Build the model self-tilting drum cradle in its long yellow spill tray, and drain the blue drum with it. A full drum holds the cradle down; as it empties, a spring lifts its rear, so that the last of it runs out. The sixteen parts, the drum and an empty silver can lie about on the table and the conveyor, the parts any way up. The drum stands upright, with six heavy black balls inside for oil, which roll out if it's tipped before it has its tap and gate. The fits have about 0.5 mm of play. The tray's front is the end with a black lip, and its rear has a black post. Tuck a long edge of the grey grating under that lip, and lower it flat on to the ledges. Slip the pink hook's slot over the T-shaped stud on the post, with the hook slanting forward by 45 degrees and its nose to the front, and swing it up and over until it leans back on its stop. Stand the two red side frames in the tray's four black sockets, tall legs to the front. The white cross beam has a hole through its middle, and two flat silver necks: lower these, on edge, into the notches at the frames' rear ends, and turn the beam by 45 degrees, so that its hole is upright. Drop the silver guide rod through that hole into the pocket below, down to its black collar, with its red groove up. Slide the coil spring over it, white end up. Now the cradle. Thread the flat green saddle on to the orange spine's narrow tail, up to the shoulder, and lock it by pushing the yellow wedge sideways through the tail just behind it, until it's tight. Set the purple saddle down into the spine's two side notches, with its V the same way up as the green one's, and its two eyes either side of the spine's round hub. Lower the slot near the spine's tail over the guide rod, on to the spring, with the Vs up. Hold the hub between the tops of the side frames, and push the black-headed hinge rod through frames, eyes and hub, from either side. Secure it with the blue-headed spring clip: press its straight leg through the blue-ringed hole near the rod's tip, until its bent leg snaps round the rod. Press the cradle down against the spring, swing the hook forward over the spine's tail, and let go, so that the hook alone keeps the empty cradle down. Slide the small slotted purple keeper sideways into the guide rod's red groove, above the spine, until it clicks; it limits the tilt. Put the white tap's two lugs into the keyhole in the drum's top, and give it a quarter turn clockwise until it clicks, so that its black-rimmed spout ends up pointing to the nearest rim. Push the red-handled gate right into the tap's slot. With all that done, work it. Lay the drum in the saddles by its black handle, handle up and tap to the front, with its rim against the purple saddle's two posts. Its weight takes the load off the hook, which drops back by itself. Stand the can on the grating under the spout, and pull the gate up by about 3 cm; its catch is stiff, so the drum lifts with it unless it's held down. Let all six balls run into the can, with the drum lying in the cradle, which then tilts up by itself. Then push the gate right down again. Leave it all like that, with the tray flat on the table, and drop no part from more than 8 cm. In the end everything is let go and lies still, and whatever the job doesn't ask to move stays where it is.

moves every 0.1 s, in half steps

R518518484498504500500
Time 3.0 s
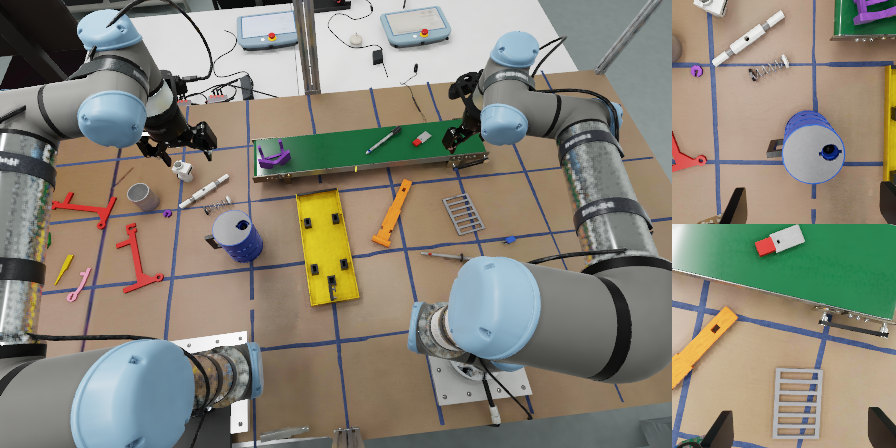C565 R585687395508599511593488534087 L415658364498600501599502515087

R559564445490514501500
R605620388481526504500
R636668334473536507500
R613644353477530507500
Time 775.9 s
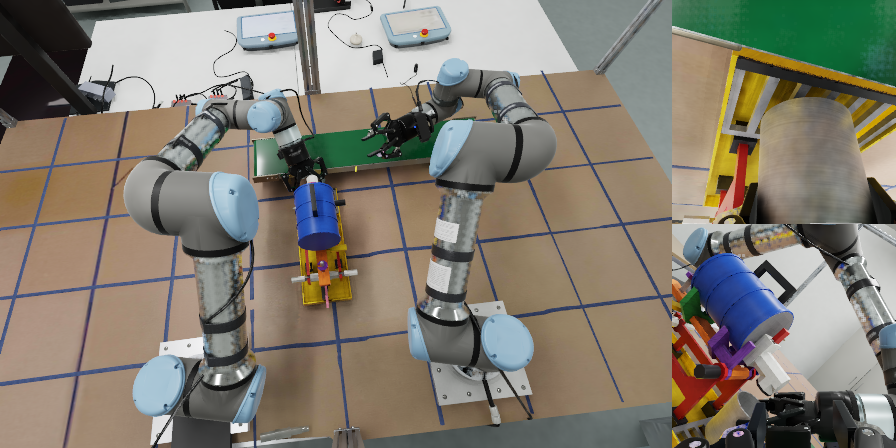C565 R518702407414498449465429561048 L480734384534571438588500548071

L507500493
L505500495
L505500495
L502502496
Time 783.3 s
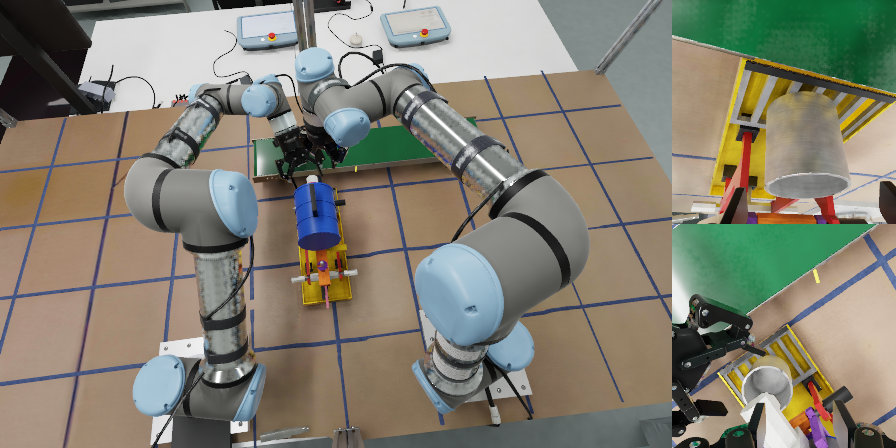C565 R491693389504600500590496456048 L477727390534571438588500548087

R496492500504496500500
R498494500
hold
hold
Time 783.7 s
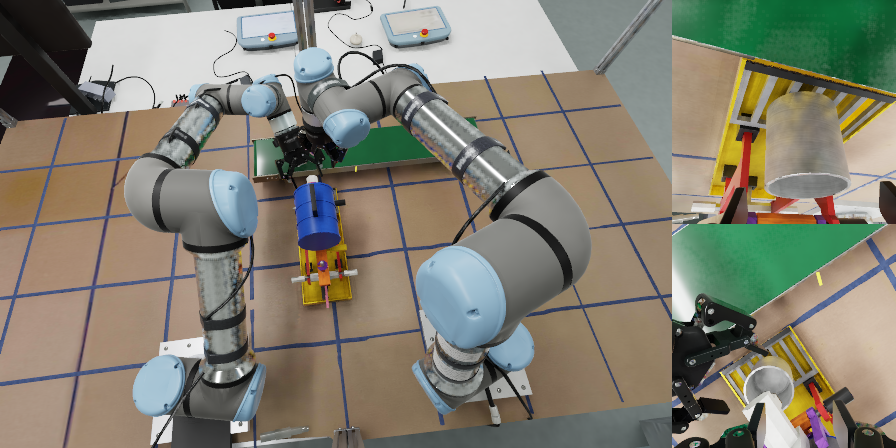C565 R490693389504600501590497457048 L477727390534571438588500548087

hold
hold
R497498496504496499500
R488490486514484500500
R477476473529468498500
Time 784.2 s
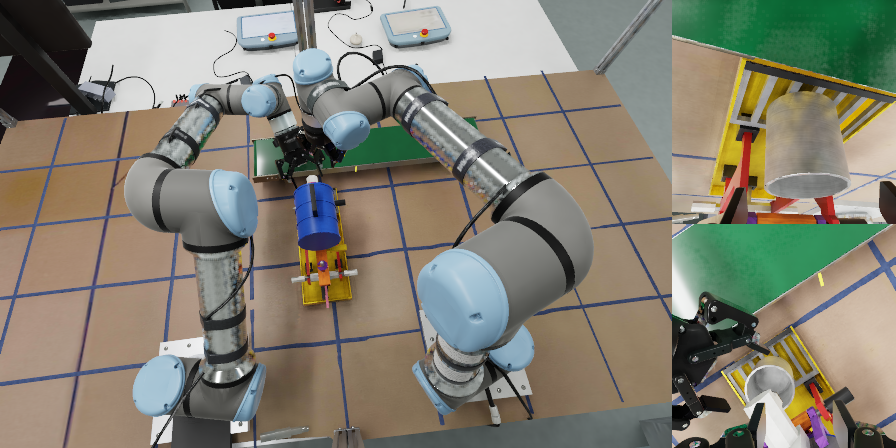C565 R490692388504600504591498459048 L477727390534571438588500548087

R465458455545452498500
R457438438561438496500
R456422420571432495500
R459410408575430493500
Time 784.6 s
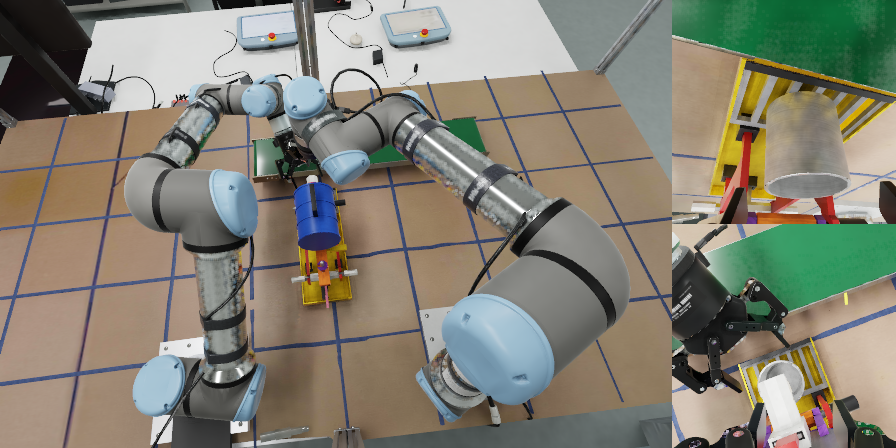C565 R485686382502596527598503482048 L477727390534571438588500548087

R468408403573434493500
R477414408565444494500
R487432426551458494500
R494454449535474496500
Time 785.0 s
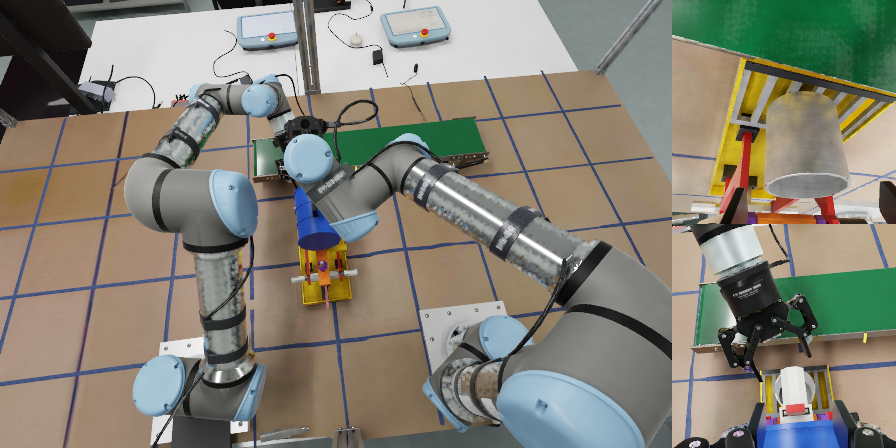C565 R482676372495586550600503505048 L477727390534571438588500548087

R498474469520486499500
R500486484510494499500
R501494492
hold
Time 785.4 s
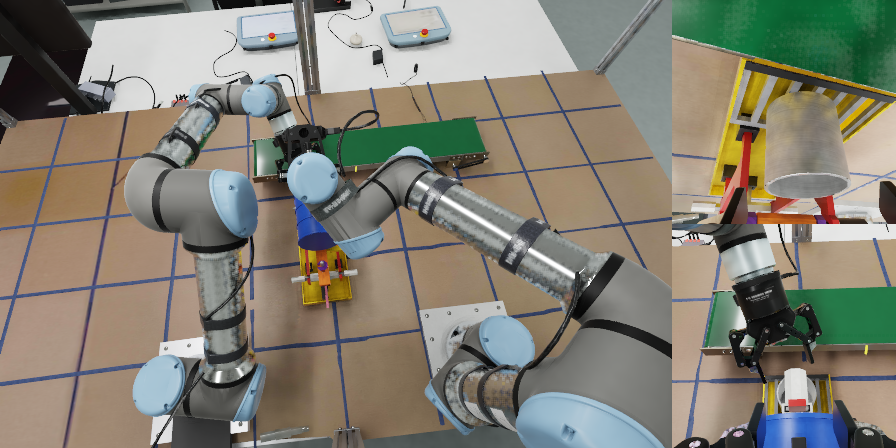C565 R481673368492582557599501511048 L477727390534571438588500548087

hold
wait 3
L505456489506514503500
L517358464519544506500
L525260431533572510500
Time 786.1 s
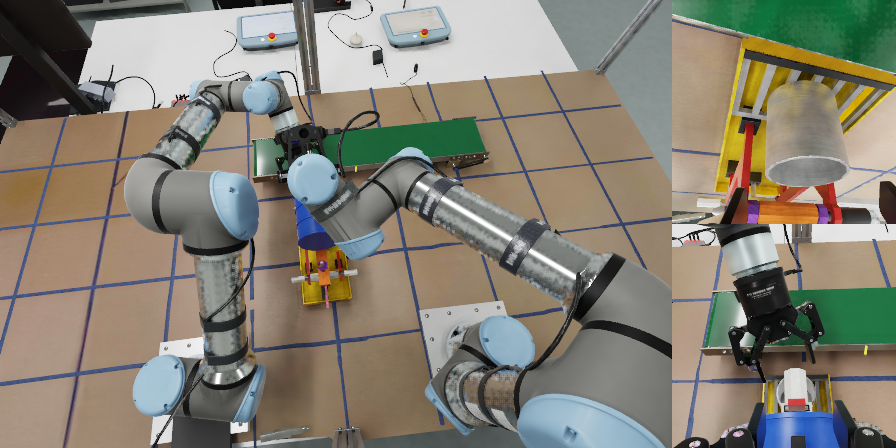C565 R481673368492581558599501511048 L477724389532572438589500545087

L522280436531566508500
L517284432529564508500
L510352451519544506500
L504404466512528503500
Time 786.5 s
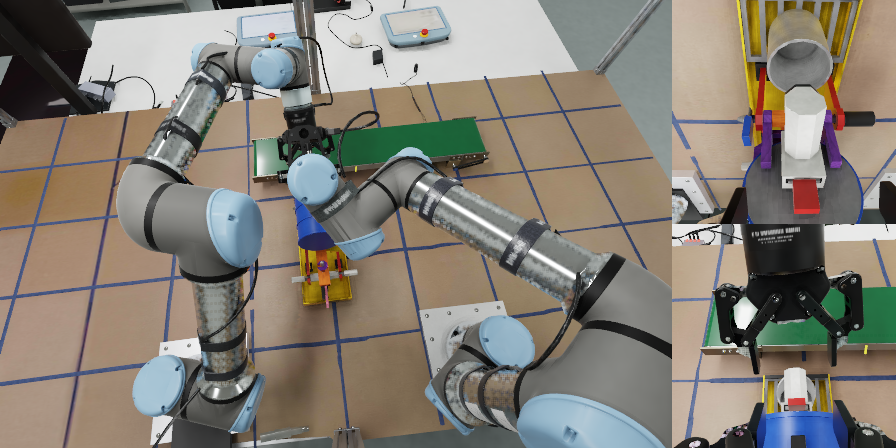C565 R481673368492582557599501511048 L480695381511581442599499517087

L502446480508516503500
L501474490504508500500
L500488496
L500494498
